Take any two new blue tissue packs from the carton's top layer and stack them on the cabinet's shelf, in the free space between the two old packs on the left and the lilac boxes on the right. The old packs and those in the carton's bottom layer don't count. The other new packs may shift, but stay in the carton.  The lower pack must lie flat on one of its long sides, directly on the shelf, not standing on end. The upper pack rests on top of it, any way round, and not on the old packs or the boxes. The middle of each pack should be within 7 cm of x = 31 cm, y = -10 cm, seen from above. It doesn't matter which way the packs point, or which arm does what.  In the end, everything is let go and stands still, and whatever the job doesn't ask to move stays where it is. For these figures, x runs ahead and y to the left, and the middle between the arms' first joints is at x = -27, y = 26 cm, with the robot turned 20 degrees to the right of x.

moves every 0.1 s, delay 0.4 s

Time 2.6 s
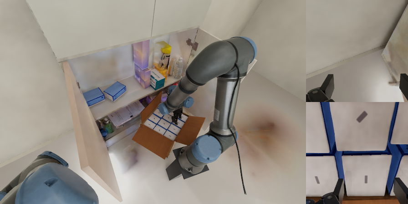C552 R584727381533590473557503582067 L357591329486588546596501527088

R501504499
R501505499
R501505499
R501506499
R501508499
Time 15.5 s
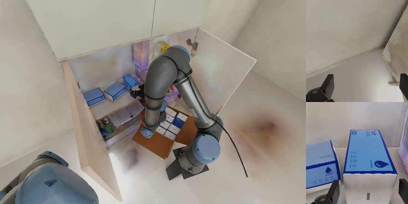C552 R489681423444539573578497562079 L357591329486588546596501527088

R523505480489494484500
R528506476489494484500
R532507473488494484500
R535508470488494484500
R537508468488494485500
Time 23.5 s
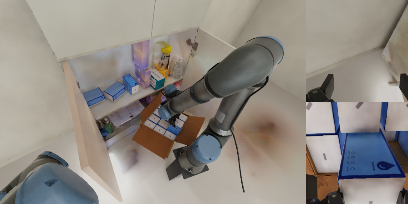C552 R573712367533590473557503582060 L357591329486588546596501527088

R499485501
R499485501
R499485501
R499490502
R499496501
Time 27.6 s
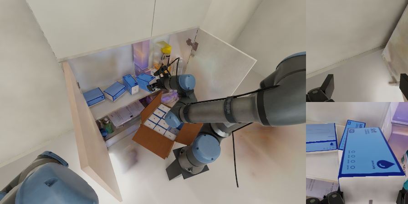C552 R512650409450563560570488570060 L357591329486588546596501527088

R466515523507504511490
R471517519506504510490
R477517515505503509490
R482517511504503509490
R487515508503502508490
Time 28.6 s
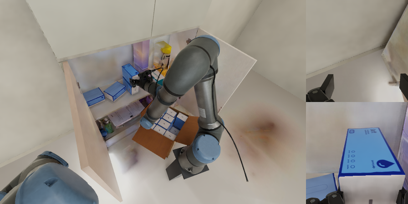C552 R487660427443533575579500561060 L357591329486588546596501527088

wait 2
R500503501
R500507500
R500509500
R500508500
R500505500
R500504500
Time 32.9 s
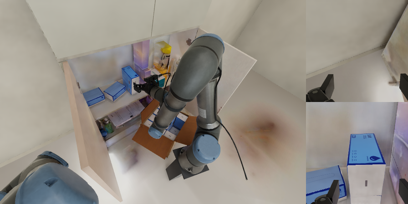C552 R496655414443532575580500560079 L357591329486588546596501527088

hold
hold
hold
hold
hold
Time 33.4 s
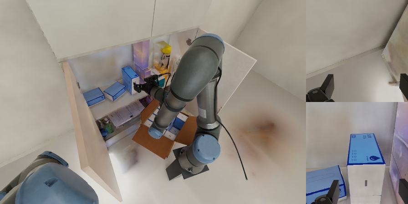C552 R496655414443532575580500560079 L357591329486588546596501527088

done
